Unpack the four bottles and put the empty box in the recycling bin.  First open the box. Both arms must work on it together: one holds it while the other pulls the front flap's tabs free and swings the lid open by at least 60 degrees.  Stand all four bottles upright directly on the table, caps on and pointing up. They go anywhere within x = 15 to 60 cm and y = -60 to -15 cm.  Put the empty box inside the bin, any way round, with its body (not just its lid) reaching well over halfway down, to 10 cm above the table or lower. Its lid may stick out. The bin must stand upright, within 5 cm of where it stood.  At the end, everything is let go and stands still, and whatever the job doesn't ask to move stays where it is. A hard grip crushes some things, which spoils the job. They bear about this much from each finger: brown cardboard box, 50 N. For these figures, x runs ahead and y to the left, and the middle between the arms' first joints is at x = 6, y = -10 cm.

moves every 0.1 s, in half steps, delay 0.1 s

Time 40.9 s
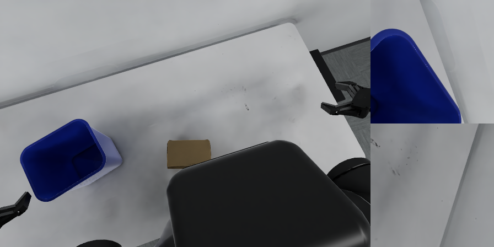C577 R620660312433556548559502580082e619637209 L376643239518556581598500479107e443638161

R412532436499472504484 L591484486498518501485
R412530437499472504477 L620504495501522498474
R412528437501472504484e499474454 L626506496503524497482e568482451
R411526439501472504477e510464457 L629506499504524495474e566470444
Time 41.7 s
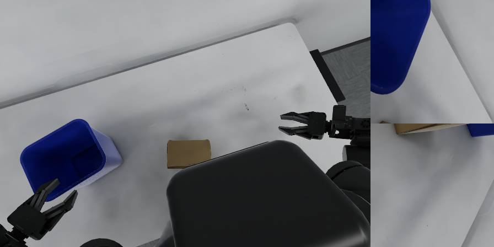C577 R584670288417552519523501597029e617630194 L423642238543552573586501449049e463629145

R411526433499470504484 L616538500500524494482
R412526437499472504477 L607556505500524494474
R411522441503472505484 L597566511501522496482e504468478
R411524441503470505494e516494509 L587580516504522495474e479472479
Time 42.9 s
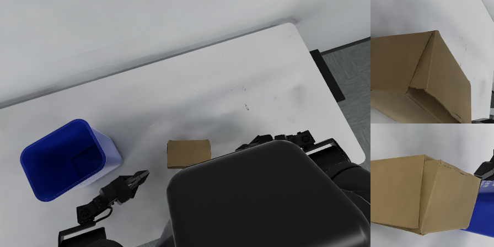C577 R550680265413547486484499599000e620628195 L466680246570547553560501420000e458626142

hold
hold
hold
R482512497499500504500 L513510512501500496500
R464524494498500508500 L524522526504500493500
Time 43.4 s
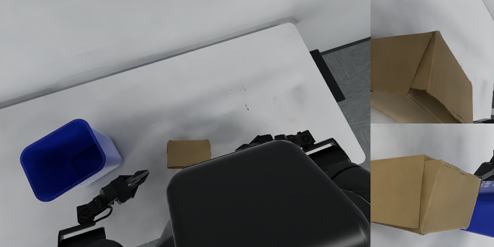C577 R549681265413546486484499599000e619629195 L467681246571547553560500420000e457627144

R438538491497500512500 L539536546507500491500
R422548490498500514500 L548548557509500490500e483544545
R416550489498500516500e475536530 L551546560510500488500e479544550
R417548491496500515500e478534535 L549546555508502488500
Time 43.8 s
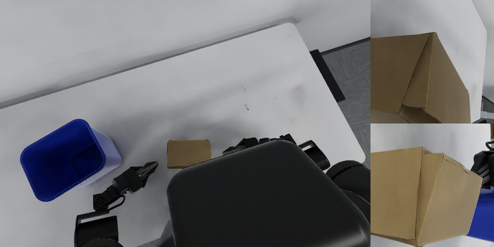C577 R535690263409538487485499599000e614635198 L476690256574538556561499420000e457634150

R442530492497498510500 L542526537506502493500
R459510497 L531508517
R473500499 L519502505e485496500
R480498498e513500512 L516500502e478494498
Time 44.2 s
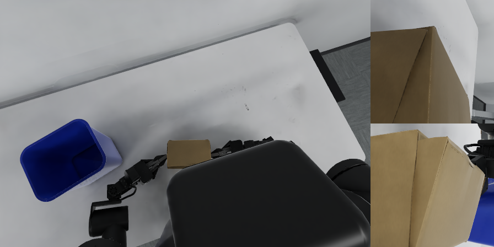C577 R526694262407535485484500599000e611639202 L482693261575534557561500421000e456638155

R489498501e517496513 L511500497
R493496496 L514498496
R493496496 L514498496
R493496496 L512498495
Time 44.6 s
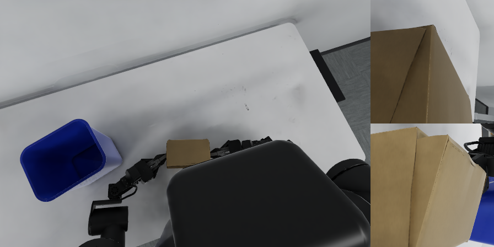C577 R525694262407535486484500599000e613638203 L482693262574535557561501421000e454637155

R493496496 L512498495
R493496496 L514498496
R493496496 L514498496
R493496496 L514498496
R502490499 L521492498
R511484499499502502500 L530486498
R535480502499508502500 L553484505501508498500
R553480505499510502500 L573486508501512498500e498506508
R561486505501510502500 L580486512502512499500e498510514
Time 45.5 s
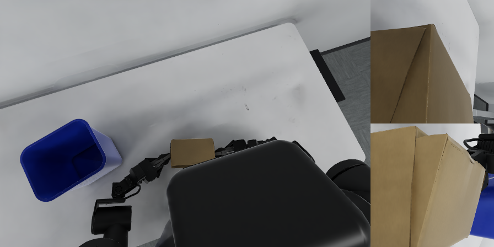C577 R533692263407535490489500599000e616636202 L490691263576535555559499419000e455638155

R559492506501508502500 L580492510502514499500
R561496505499510502500 L581494508501514498500
R561496505499510502500 L582492511501512498500
R562502503499508502500 L582496513503512497500
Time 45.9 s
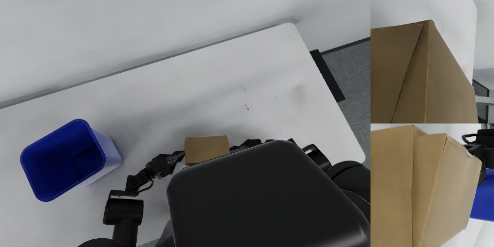C577 R546692265406535496496500600000e620631199 L503692265579536549553499415000e456640159

R561508505499508502500 L582500513503512497500e500520529
R541512503499506502500 L560504507502508499500e489514524
R521510500500504500500 L542506499502508499500
R504502499 L524504496
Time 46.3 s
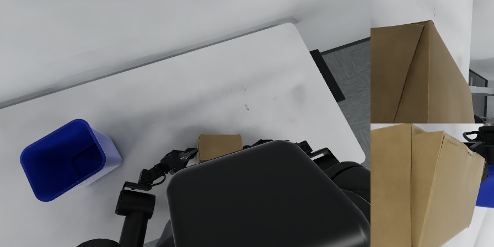C577 R556694266406535500501500600000e622629199 L513693267581535546549500413000e456643162

R496496499 L516500496
R494496498 L514500494
R494496498 L514498494
R494496498 L512498493
R494496498 L512500493
R494496498 L514500494
R494496498 L514498494
R503494497 L503496490
R513492498 L493494488
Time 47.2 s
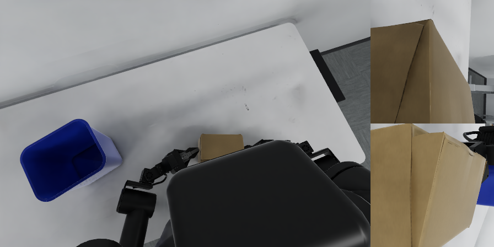C577 R557694266406535501501500600000e622629199 L514693267582535546548500413000e456643162

R519486493490508506514 L485474479
R523482486479516507507 L476456474
R512474472464528509507 L485434465
R502468465453536512500 L494420457
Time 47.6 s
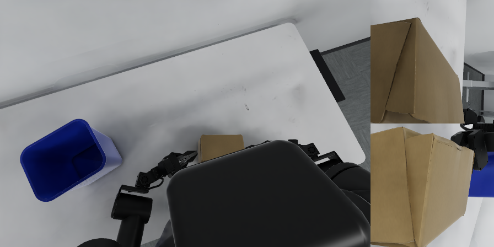C577 R560690265405531507513515598007e623624194 L511684262583534545548500412000e454638157

R497466458451538513509 L514430452498498499500
R501466459451538511507 L528448452498496499500
R501464461451536511511 L532472459499496502500
R501464461451538513508 L530484467499496502500
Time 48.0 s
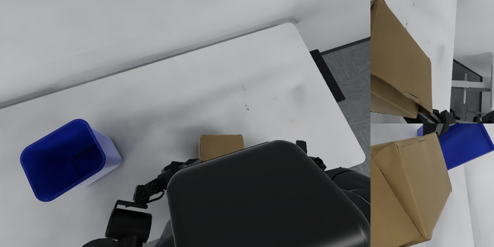C577 R560683258407528523535550579017e621611182 L515673254581534547550500413000e455631148

R498466464451538513512e503420461 L518492482
R495470467451538511508e508420471 L506496493
R482472468451534513507
R476474474451536513500
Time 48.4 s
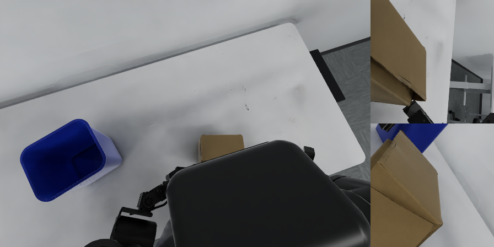C577 R559677252413531538547577543028e620598174 L517672251581534547551500414000e456628145

R466476486451538513500
R460478495451538513500e498458491
R457480498452538514500e507464498
R452482493452534514500
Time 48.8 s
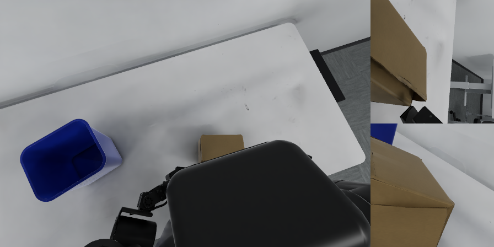C577 R552674251423540549546589499030e617590170 L517672252581534548551500414000e456628145

R460484495461528512500
R471484500473522509500e504482501
R487492501486512504500e518488509
R491494493
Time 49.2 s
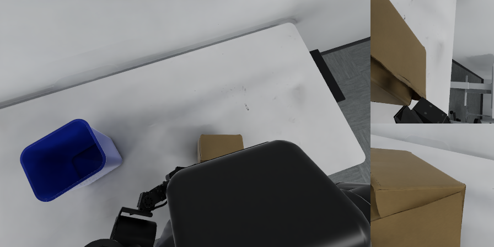C577 R546672251428547552538588473030e616586169 L517672252581535548551500414000e456628145

hold
hold
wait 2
R494498507 L503500503501500498504
R488498513 L507500504
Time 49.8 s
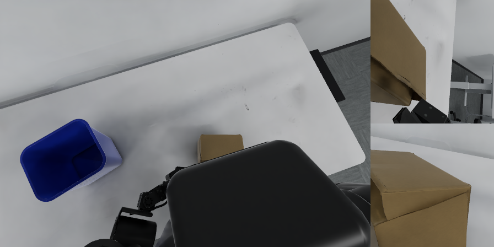C577 R546671250428547551538588473030e618587170 L517672252581534548551500414000e456628145

R481496522e526522520 L514500508
R476496526e530530525 L518500509501498496500
R470494525 L520500510
R471494529 L520500510501498496500
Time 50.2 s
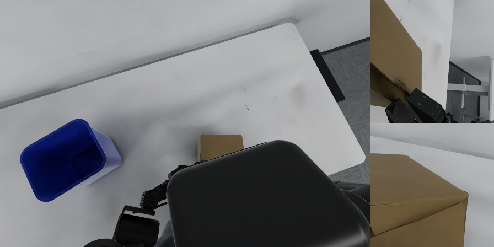C577 R541671255429547551538588472030e621591173 L520672253581533549552500414000e458630146

R477490529496502513495 L514498508
R482486526490506526495e523536527 L511500505
R493490523485508537488e531534536 L508500502
R496490520482508547490 L504500501e486502504
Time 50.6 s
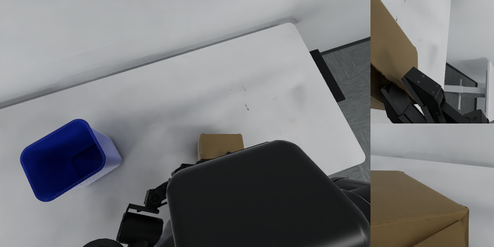C577 R537668260423537552519591464023e623598177 L522671255581532550552500415000e459631147

R501496517488506536489 L507502506e487508509
R502498515491506524493 L511500512
R500504508494504513491 L514500516
R499512502499500502492 L515502519
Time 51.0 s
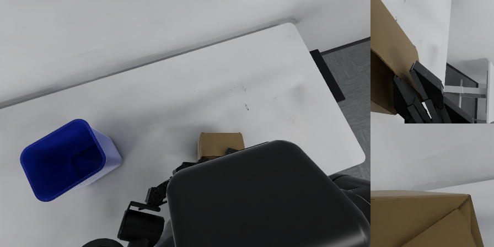C577 R537667263419524553499590457010e626603181 L523672257581532550553500415000e458633149

R500508500500500500494 L511510513
R500502500500500500495 L507514506
L504514501e485506510
L502510501e483504508
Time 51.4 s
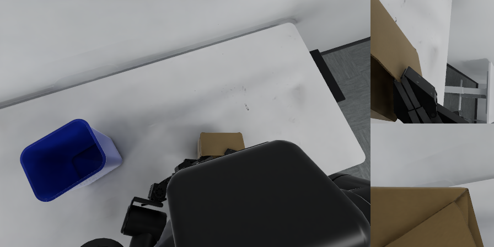C577 R537668263419524553499591458002e626604182 L525674259580531550553500415000e459635151

L501508498
R500502500500500500504 L501508498
L501508496
L501508496
L501508496
L501508496
L501508496
L501508496
R499494502490500499500 L501508496
R501486504481500501500 L501508496
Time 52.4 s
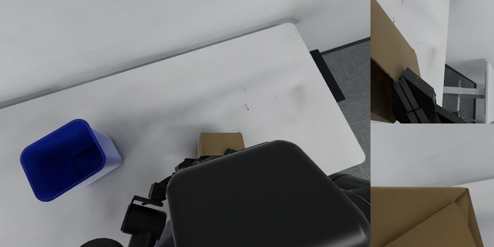C577 R537667263419526553499589455002e627603182 L525674259581531550553501415000e458635151

R500480506473498501500 L501508496
R501476511465498500500 L501508496
R500474515463500500500 L501508496
R501476517465500498500 L501508496
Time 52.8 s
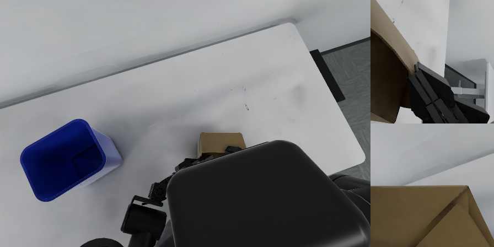C577 R537663266419537544499575434002e630602184 L525674259581531550553501415000e458635151

R501478519465498500500 L501508496
R502480523463498500500 L501508496
R501482527465500498500 L501508496
R502484530465500498500 L501508496
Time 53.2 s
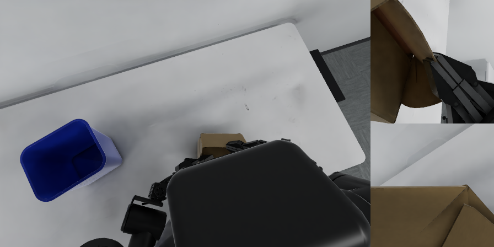C577 R537659270418548532499554416002e633605189 L525674259581531550553501415000e458635151

R501486534465500500500 L501508496
R501488540465500500500e482574532 L499508496
R502490551465500498500e468598547 L499508496
R501494563465502500500 L501508496
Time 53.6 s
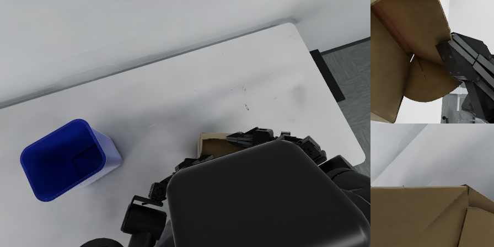C577 R537657276418555516500528404002e631617198 L525674259581531550553501415000e458635151

R502506580477502500500 L501508496
R503518590490500499500e461586585 L499508496
R502530588494500498500e449576571 L499508496
R502540588494504500500 L499508496
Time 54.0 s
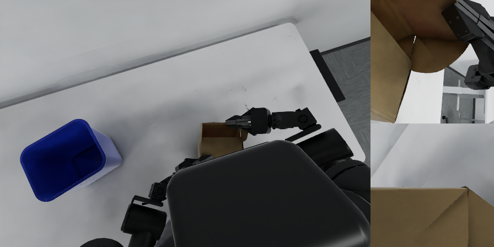C577 R537660292418557509500515401002e625634213 L525674259581531550552501415000e458635151

R501548577494502500500 L499508496
R499552570494500500500e454544551 L499508496
R500560560494500500500e441544539 L499508496
R499566556491502502500 L499508496
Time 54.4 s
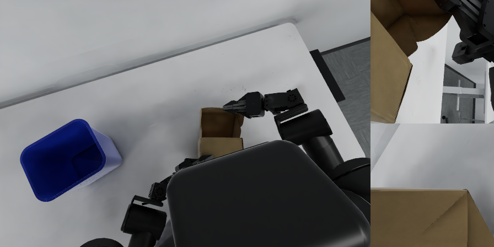C577 R538671307418557507499511401002e617643224 L525674259581531550552501415000e458635151

R499572546491500502500 L499508496
R499576539492500500500e456526531 L499508496
R499562527492500500500e453524518 L499508496
R498546516493502502500 L499508498
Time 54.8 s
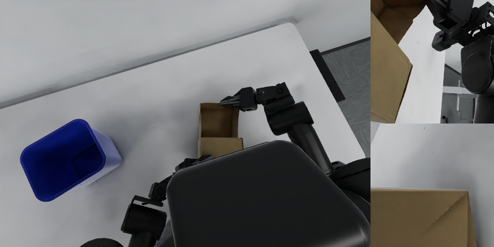C577 R538686314418558503499505400002e610647230 L525674259581531550552501415000e458635151

R498522508498500501524 L499508498
R499506504500500500524 L499508496
R499498502500500500517 L499508498
R500500500500500500505 L499508498
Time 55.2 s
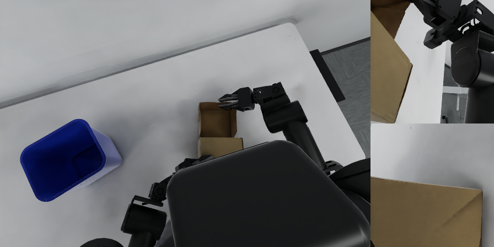C577 R538689315418557503499504400024e607648231 L525674259581531550552501415000e458635151

L499506498
L499506498
L499508498
L499508498
L499506498
L499506498
L499508498
L499508498
L499506498
L499506498
L499508498
R506482500 L499508498
R513464499 L499506498
R516456501521498493500 L499506498
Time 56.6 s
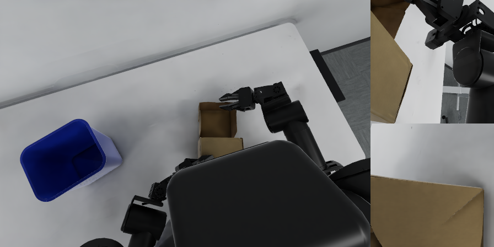C577 R539686315418557503499504400025e608647230 L525674259581531550552501415000e458635151

R520458497539496486500 L499508498
R518470488554492480500 L499508498
R518480487565490477500 L499506498
R518486482567490477500e528470431 L499506498
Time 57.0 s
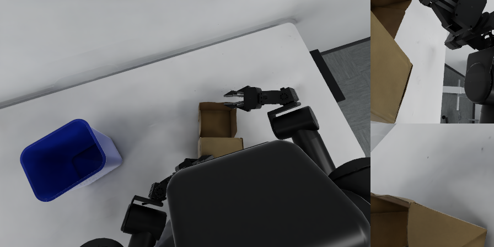C577 R542679316426562524506542410025e614644222 L525674259581531550552501415000e458635151

R518490480565490475500e525468432 L499508498
R514490479561486482500 L499508498
R512490474558480487500 L499506498
R514498473548474493500 L499506498
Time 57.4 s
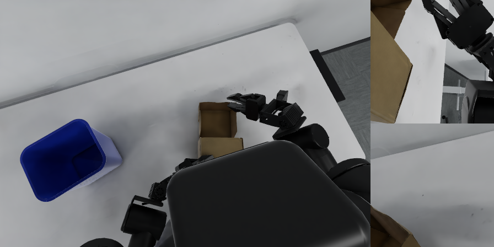C577 R545675313430554547522579442025e621637212 L525674259581531550552501415000e458635151

R513504470540468499500 L499508498
R516504473534460504500 L499508498
R513506470527454508500 L499506498
R513506470519448514500 L499506498
